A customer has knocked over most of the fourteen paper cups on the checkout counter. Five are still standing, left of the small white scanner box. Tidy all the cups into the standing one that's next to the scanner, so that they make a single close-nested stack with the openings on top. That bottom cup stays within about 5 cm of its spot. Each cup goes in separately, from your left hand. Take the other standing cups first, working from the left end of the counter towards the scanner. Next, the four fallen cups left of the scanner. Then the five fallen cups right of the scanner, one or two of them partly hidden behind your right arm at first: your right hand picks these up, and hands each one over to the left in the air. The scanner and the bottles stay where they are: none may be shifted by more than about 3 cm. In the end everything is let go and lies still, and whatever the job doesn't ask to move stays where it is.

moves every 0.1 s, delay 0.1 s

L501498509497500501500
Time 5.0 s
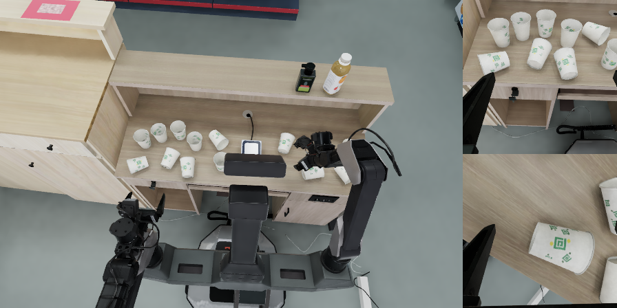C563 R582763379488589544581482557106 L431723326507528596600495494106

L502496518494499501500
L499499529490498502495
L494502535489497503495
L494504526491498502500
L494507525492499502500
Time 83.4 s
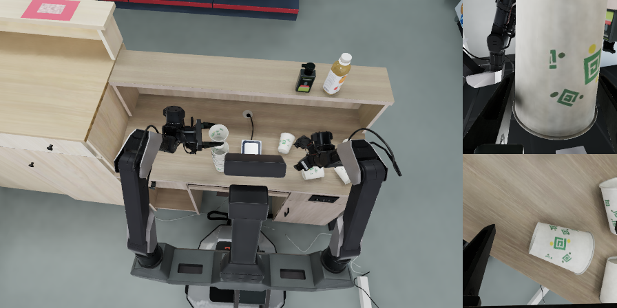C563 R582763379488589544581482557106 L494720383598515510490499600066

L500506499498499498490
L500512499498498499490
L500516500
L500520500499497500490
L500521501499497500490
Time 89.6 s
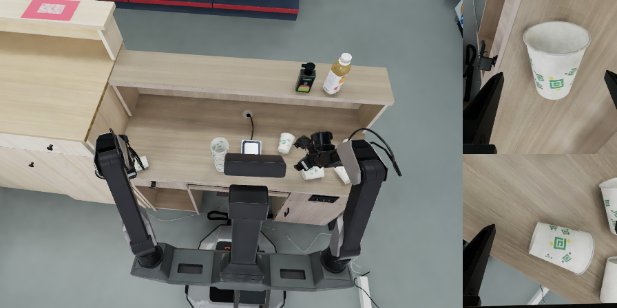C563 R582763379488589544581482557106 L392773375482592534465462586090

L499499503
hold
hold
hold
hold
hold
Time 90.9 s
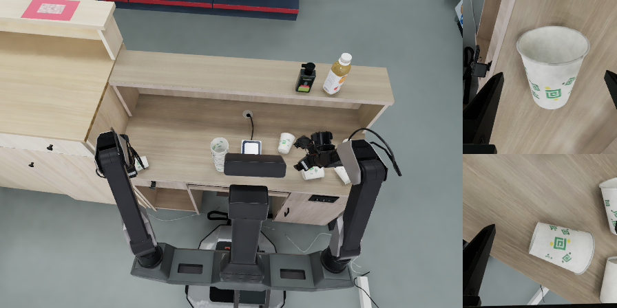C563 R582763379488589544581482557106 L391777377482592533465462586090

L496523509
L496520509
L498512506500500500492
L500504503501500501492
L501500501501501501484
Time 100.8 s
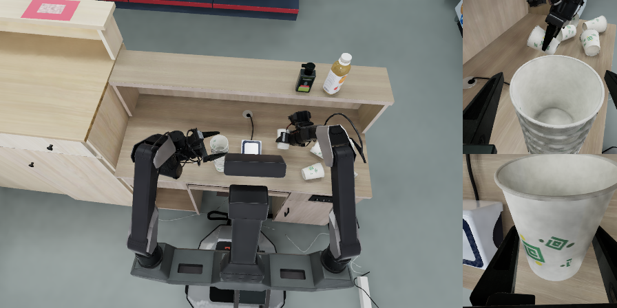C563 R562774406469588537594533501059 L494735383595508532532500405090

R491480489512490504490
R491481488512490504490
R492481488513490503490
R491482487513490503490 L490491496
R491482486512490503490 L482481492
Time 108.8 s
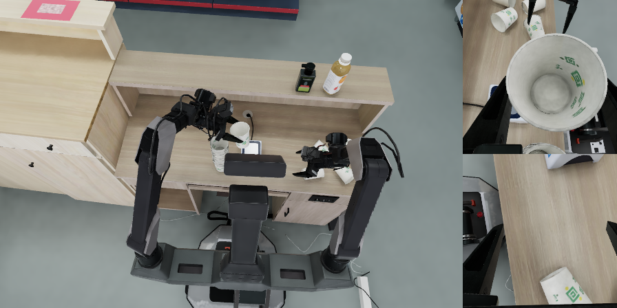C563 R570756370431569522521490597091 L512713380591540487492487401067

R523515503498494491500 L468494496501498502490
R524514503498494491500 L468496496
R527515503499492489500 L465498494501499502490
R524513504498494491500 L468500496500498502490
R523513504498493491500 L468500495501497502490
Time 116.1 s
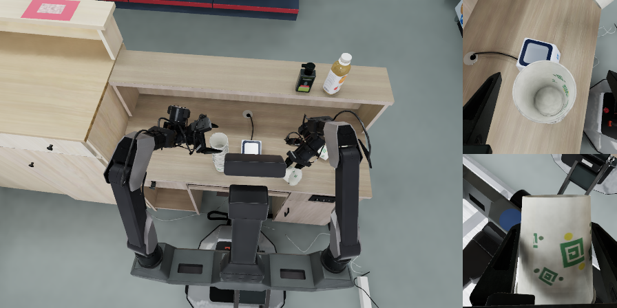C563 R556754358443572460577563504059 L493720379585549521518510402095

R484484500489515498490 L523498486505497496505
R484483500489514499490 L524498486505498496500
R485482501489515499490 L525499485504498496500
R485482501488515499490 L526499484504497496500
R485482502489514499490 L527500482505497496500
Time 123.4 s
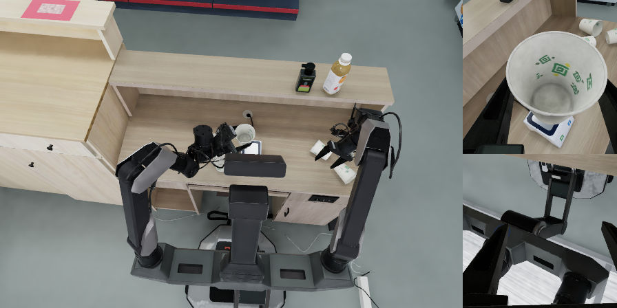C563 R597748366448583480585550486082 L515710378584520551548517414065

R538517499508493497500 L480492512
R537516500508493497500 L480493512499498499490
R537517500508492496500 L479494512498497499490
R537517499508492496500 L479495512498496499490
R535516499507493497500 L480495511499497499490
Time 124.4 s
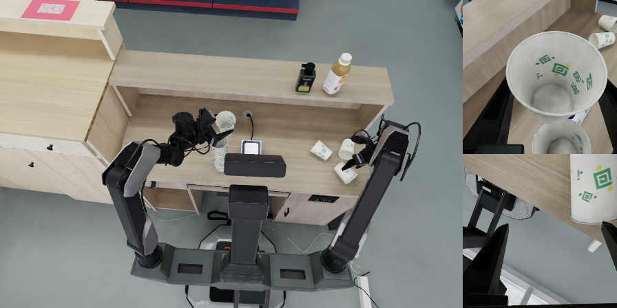C563 R629763368463593495588536530082 L498706388579524557556510418065

R518517506506493497500 L495500503496495501490
R512511503503496498500 L497499502498497500490
R507509504502497498500 L499499501499497500490
R504509506503496498500 L501500500498497500490
R504509507503495498500 L502500499498497500490
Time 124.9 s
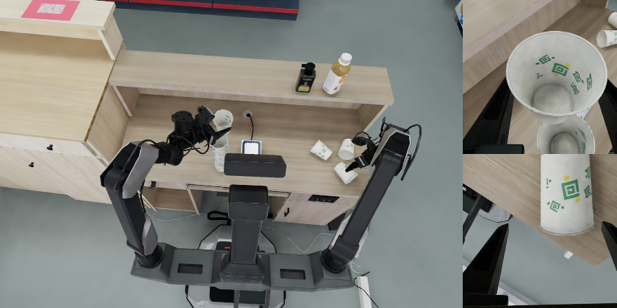C563 R635769371468595500586529542082 L496707390574528561562507422065

R502508506502496498500 L501500499
R501507505501496498500 L501499499499498500490
R501506506502496498500 L501500499
R501507506502497498500 L502500498499498500490
R501507505502497498500
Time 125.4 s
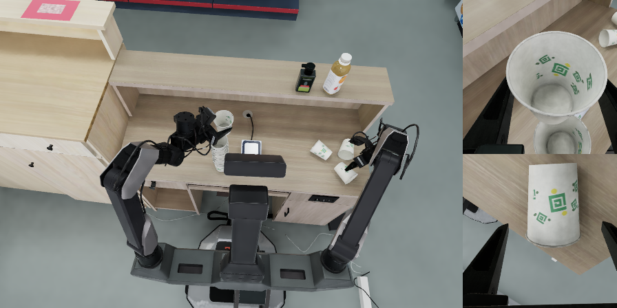C563 R636772374471596502584524548082 L497707390572529563565506424065

R500504502 L501500499
R500502499
R500502498
R500502498
R500502498
R500502498
R500502498
hold
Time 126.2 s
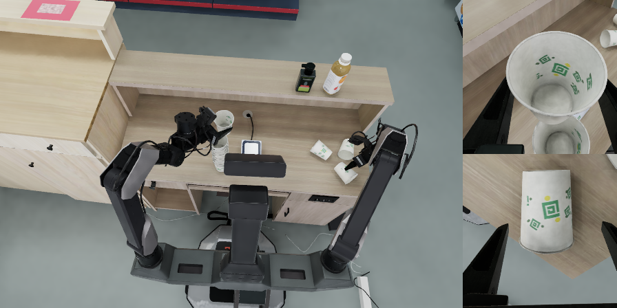C563 R636773375473596503583522550082 L497707390571529564565505424065

hold
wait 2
R496510499 L493503490496497501490
R491521499 L486506480494494501490
R488526497 L487510480494496501490
R488527497 L492514486495498501490
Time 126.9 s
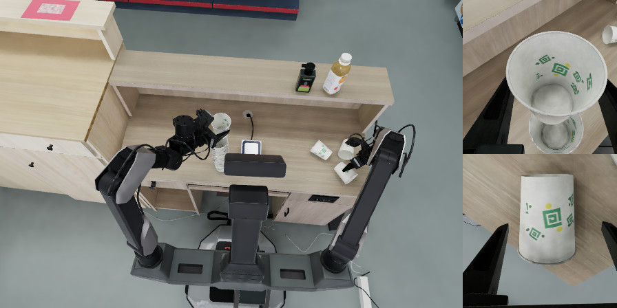C563 R634778375473596503583522551082 L494707386568533566569502428065

R491524498 L496519494497498501490
R492522499 L498522497498498501490
R496513499499501501492 L500524499499498500490
R498506499499501501492 L500525499499498500490
R500501500500501500484 L500526499499498501490
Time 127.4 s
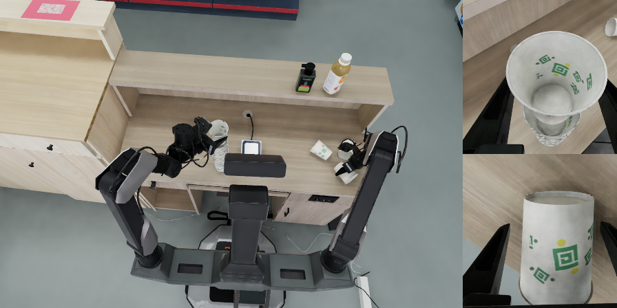C563 R631787375472596502583523551077 L492715384565534568572501431065

R501499500500501500484 L500526499499498501490
R501499500500501500484 L500524499499498501490
R501499500500501500484 L500524499498498501490
R501499501500501500484 L500515499499499500525
R500499500500501500484 L500508499499500500525
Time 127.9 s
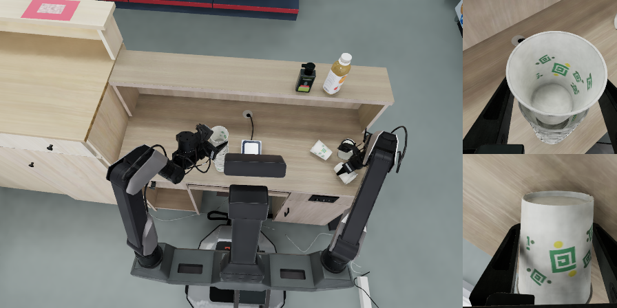C563 R631788375472596502583523551059 L492725384562535570574501433069

R501499500500501500492 L500503499499500500518
R501499500500501500492
R500499500500501500492
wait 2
R501490500499502501490 L497495496
R501482500499503501490 L494490492
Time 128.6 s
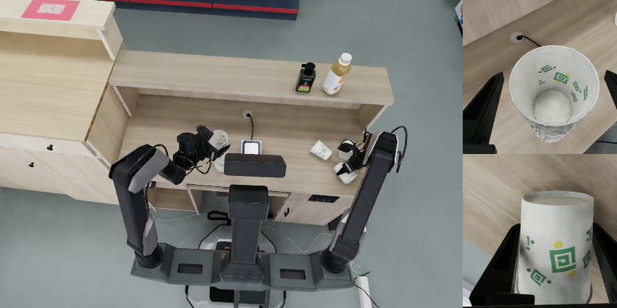C563 R630787374472596501583524550059 L492726383562536570575500433090

R493476501496508502490 L490484488
R486475500493512504490 L489482486
R476476499492511505490 L492486488503501502500
R469478498492510505490 L496490492505503503500
R470481498494508505490 L499495494505504503500
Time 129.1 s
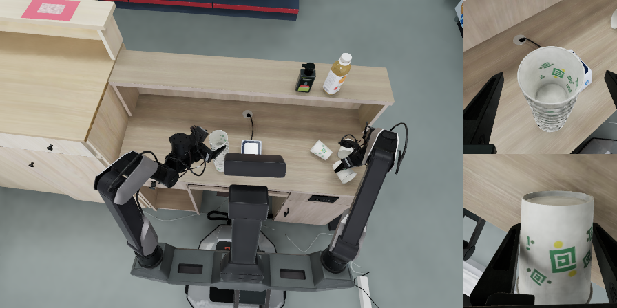C563 R624778372466594495589534532059 L488719379562535570574503433090

R470481498494507504490 L504496494505504502506
R469481496493508504490 L507496494505504503506
R465481495492508505490 L509495493505504503500
R465481494492508505490 L511496492505504503500
R465481494493508505490 L514496492506504503500
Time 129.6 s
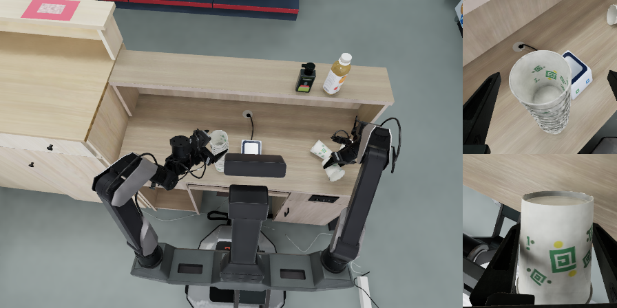C563 R608770372458590489589543513059 L490717375565532569569512429095

R465480494493508505490 L515497492506505502500
R477486496495504504490 L510499494503503501500
R478486496495504504490 L511501494502503502500
R473484495493508504490 L515499492504504503500
R466481494493508505490 L518498491505505503500
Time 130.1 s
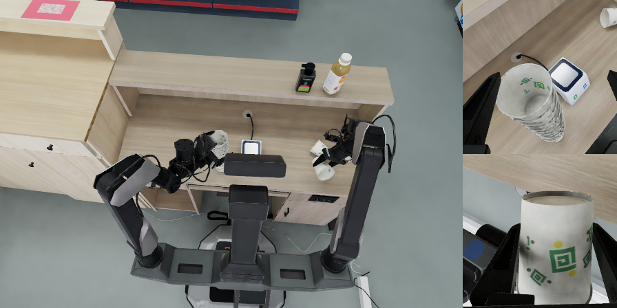C563 R595763370450585485586550496059 L496715372568529567564520426095

R477486496496504503490 L512499494504503502500
R478486496496504503490 L513499494504503502506
R472483495493507504490 L516499492504504502506
R465480493492507505490 L520499490505505502500
R478486496496504504490 L513499494503503502500
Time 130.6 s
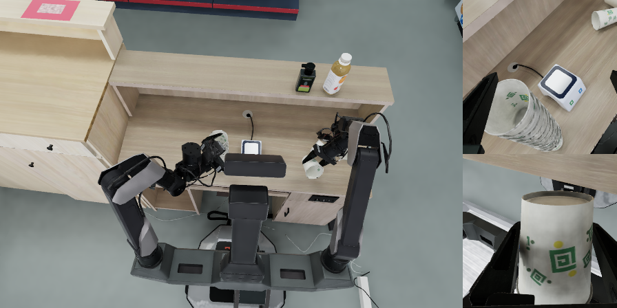C563 R581756368442580482581555480059 L503714368572526565559528424101

R479486496495504504490 L513500493503503502500
R474482495492508504490 L516499492505504502500
R467479494492508505490 L521498490505505502500
R479485496497504503490 L513500494503503502500
R480485497496504503490 L513498494503503501500
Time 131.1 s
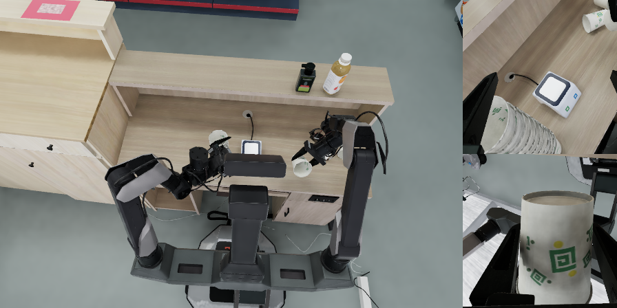C563 R568748366435573481574557465059 L510715363575525562553535423101

R474481497493507505490 L516498492505503502500
R467478496493507506490 L521498489506504502500
R468476496493507505490 L521498489505505502500
R468475496492507505490 L521498489505505502500
R469476496493507506490 L520498490505504502500
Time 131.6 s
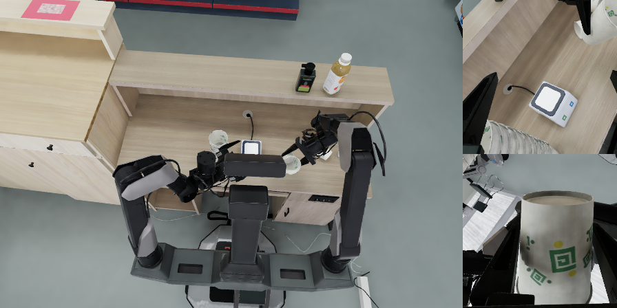C563 R555740365427565480564556447059 L517714358577522559547542423101

R471476497494506506490 L519499490505504502500
R475477497494505505490 L516499492504503502500
R478481498494505504490 L513498493503502501500
R482484500496504504490 L511498495503502501500
R489489500499502503490 L507499497
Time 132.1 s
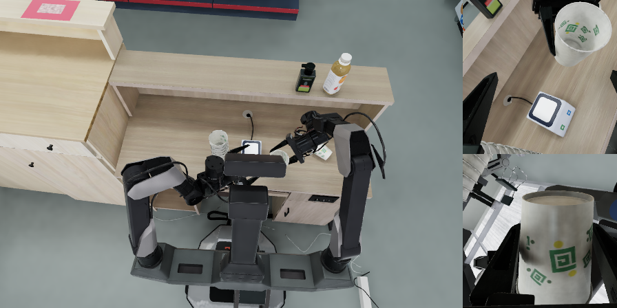C563 R543731364420557481553552433059 L524713354580521556541549423101

R492490500499502502490 L505499498
R492490500498502502490 L505499498502501500500
R491490499498502503490 L506499498
R492492500498502502490 L506499498502501500500
R494492500498501502490 L506499498
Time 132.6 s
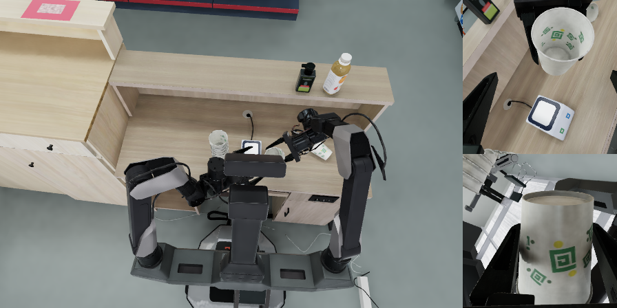C563 R538727364417553482549551429059 L526713352581520556540551424101

R494492500498501502490 L505499498502501500500
R494493501 L504499498
R494493501499501502490 L504499499
R496494501 L503499500
R499496501 L502499501
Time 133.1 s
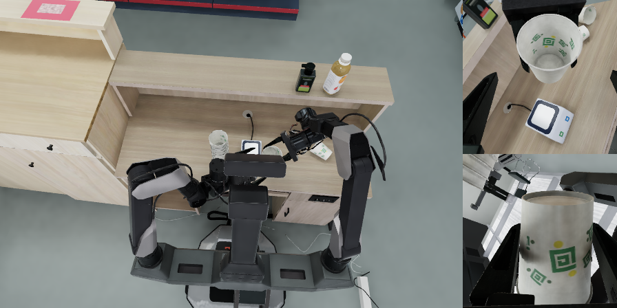C563 R536725364416551481546549426059 L528713351581520555539552424101

R500497501
R499497501
R500498501
R500498500
R500498501
R499497501
R500497501
R500498500
R500498501
R500498501
R500498501
R500498501
R500498501
R500498501
R500498501
R500498501
hold
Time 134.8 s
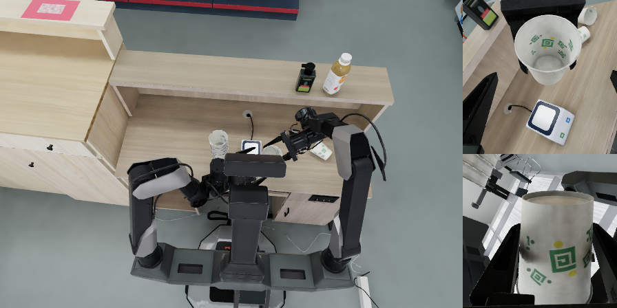C563 R536724364416551482546550427059 L528713351581519555539552424101

hold
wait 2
L508501508498498501500
L516503516496496501500
L521505519496495500500
L521506519497495500500
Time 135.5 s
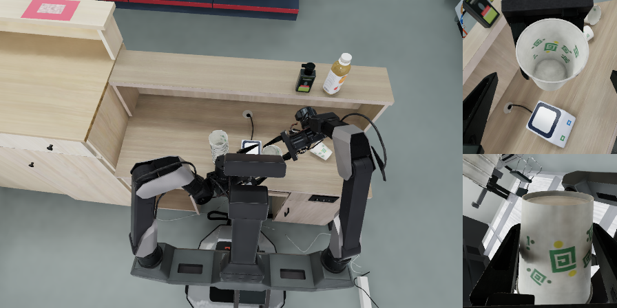C563 R536724364416550482546550427059 L532713355579521558542551425101

L519507517497495501492
L517507515497496501492
L510504508499498501484
L503502503499499500484
L500501500499500500484
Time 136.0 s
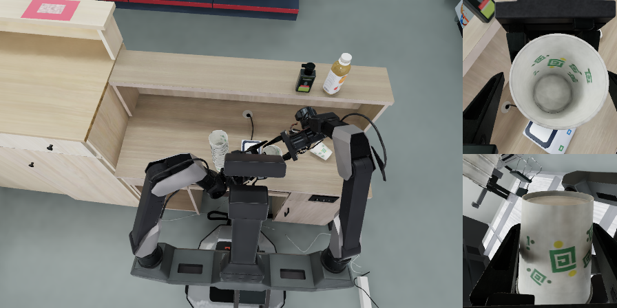C563 R536724364416550482546550427059 L540716361575524562546549426085

L500501500500500500484
L500501500500500500484
L500500500500500500484
L499500500500500500484
L499500500500500500492
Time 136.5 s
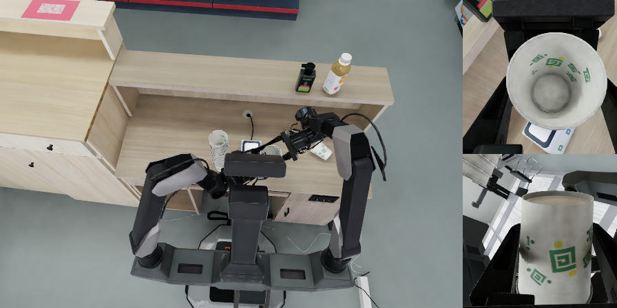C563 R536724364415550482546550427059 L540716361575524562546549426067

L499500500500500500492
R500500500500500500524 L499500500499500500492
R500501500500500500524
R500500500500500500517
hold
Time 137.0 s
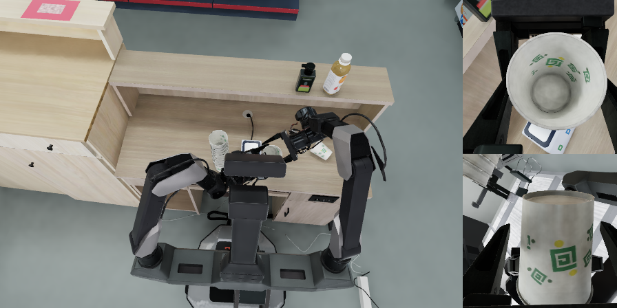C563 R536724364415550482546550427080 L540716361575524562546549425067

hold
hold
hold
R511494502
R522487505
R526487509504499498500 L496503499
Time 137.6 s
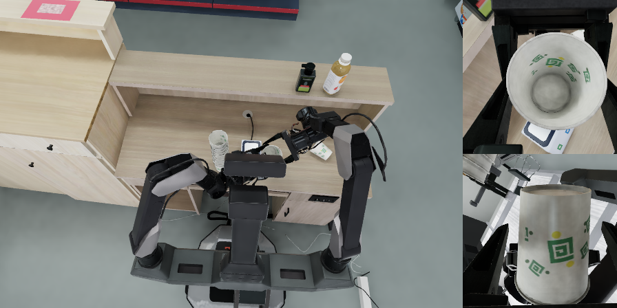C563 R538722364416550481547551427082 L540716361575525562546548425067

R523491509508496496500 L491505498
R521505508510492495500 L485501500
R520515508512490494500 L481497504498501500490
R523524508511490493505 L477490508497501500490
R525525507512489493505 L473488510496500500490
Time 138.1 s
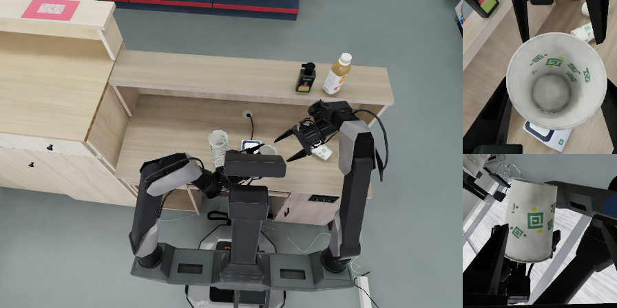C563 R549722366422560480559559445083 L535715361576525560545547424067

R527526508512489493505 L471487510496500500490
R528527508511488493500 L469487509496500500490
R529527508510489493500 L468487509496500500490
R530528509510489493500 L468487509495500500490
R519518506506494496500 L479492506
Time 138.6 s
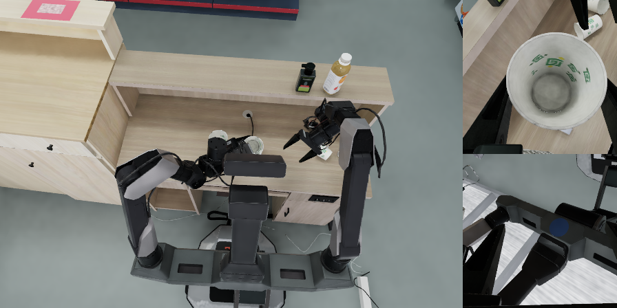C563 R562734369435573478576559473088 L522709366577530556543541420067

R520517507506493496500 L479492506498500500490
R526521509510489494500 L475492505496501500490
R520516508507493496500 L479494506
R521517508506493496500 L478488507499499499490
R526520509509489495500 L475490505497500500490
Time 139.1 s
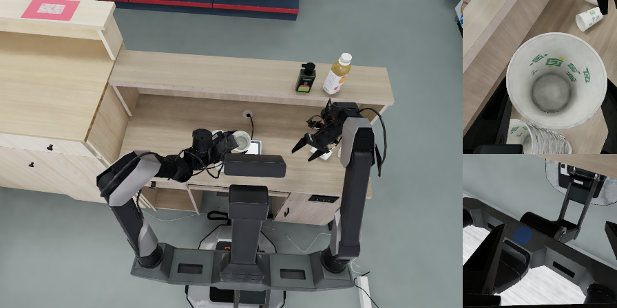C563 R572741371444580479583556493088 L512706368577533554542536417067

R521516509507493496500 L479495506497499500490
R522516509506494495506 L478491506498499499490
R527519511509489494506 L474493505496500500490
R522515510507493496500 L479496505497499501490
R522516510506493496500 L478492506498499499490
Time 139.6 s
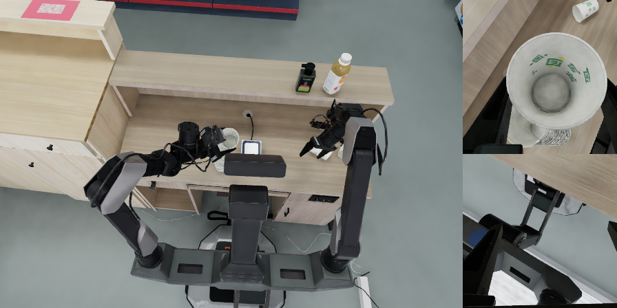C563 R583749375455587482587548515093 L501704370578538551541531414067

R527518512509489495500 L474496504496500499490
R523515511507493496500 L477498505497499501490
R524515511506493495500 L476497505497499501490
R527517513508488494500 L473498504495500500490
R522514511507492496500 L477499504497498500490
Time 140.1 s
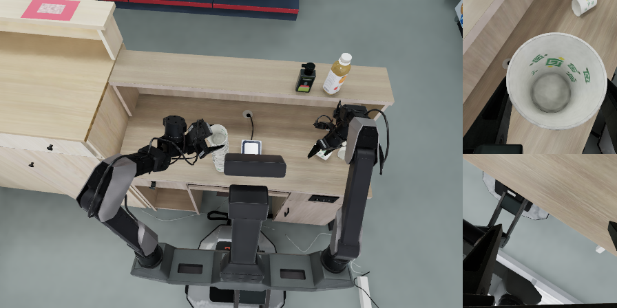C563 R594756379465593487585538536094 L491702371578541547540524412067

R523515512506493496500 L477499504497498501490
R527517514508489494500 L473502502494500501490
R522514512506493495500 L477502504496499501490
R521515512506492495500 L479502502495498501490
R523516516508488494500 L479504498492499501490
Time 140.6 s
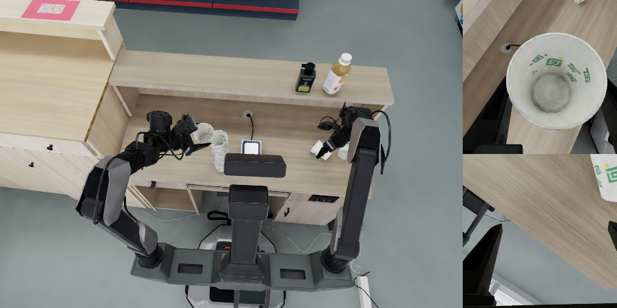C563 R605762385474596493580526554094 L480703373577546544541516410067

R519513512506493496500 L483502500495499501490
R514513512505494496500 L492500499495499502490
R511513513506491495500 L498501496494499502490
R510513514506491495500 L500501497494499502490
R506509508503495497500 L500501498496500501490
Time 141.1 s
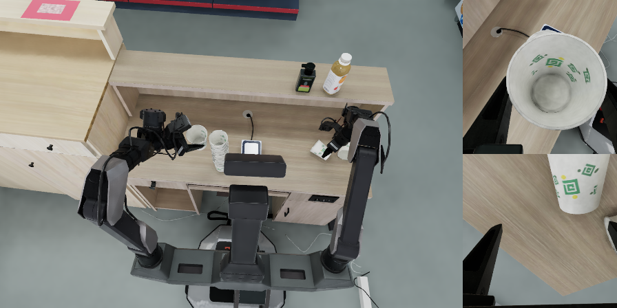C563 R612768391483599501572512569094 L475704371575553539542508410067

R503508507502496497500 L502500498497500500490
R501507509503495497500 L503501497497500501490
R500507509503496497500 L503501497497501501490
R498507508503496497500 L503500498498501501490
R497506508503495498500 L503501498498500501490
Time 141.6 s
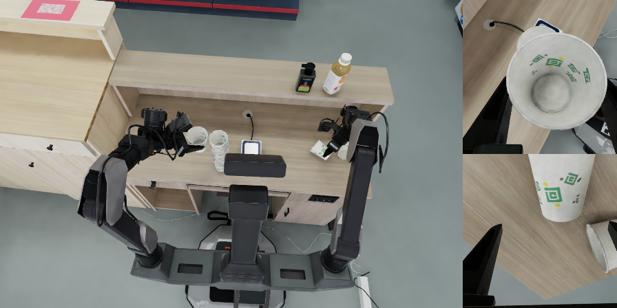C563 R614770395488599504567505574094 L475704370574556537542503409067

R497506507502495498500 L503501498497500501490
R498507506502496498500 L503501498
R499505504501498498500 L502501500
R499503502 L502501500
R499502500
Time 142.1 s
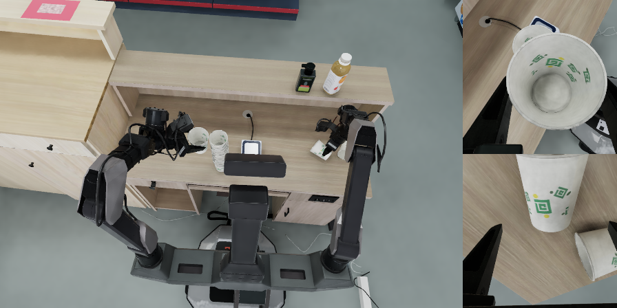C563 R614772398491599507563500577094 L476704369574557535542501409067

R499502500
R499502500
R498502500
R499502500
R499501500
hold
hold
R499502499
R499502499
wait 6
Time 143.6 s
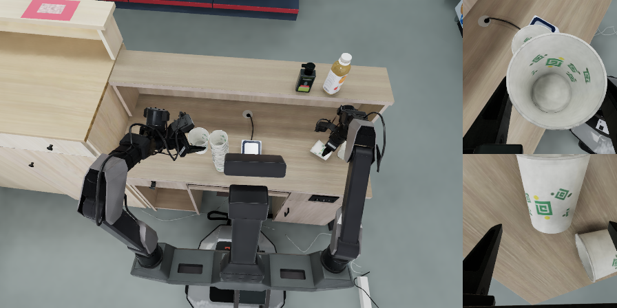C563 R614773398491599507563500578094 L476704369574558535542501409067

R499510501 L510499511499498500490
R497521502 L520498522499496500490
R497519500 L518499517
R497519498 L520500516501498499490
R499519500 L523499521501496499490
R499517500 L524497521501497499490
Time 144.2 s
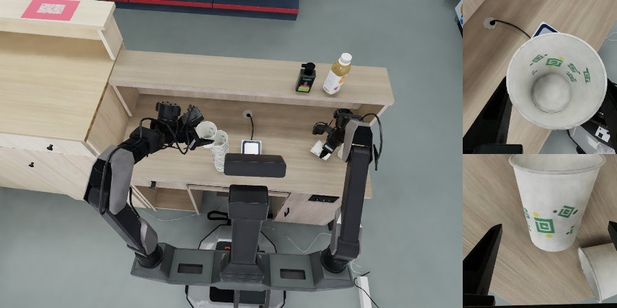C563 R613780399491599507563500578094 L484704377571558539548500412067

R498520499499500501492 L520504517499500500490
R498521499499500501492 L518507514500502500490
R498515500500501500484 L510513508
R499507498499501500484 L504520503500499501490
R499502499500500500484 L500523500499497501490
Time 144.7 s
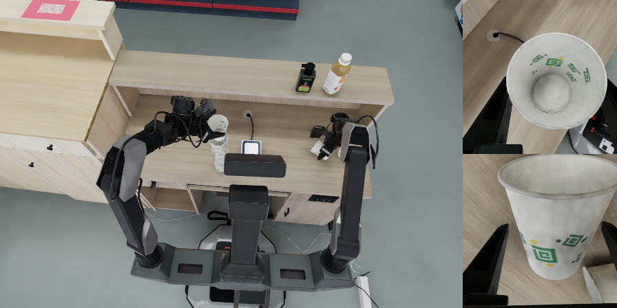C563 R612787399491599507563500578078 L492707384571558540549501413067

R500499501500500500484 L500524498499497500490
R500499500500500500484 L500524498499498500490
R500499500500500500484 L499526498499498501490
R500499500500500500484 L499525498499497501490
R500499501500500500484 L499523498
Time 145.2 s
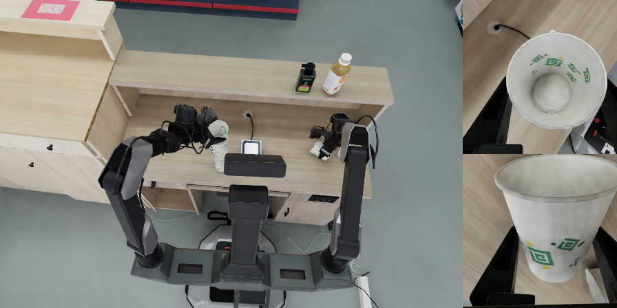C563 R612788398491599506563501578059 L492717384569557544553501415067

R500490501501500502492 L500514497499499500524
R500481500502500503492 L499507498499499500524
R492471500505500509492 L499502499500500500517
R484467500508499514490
R479469499508499513490 L499501499
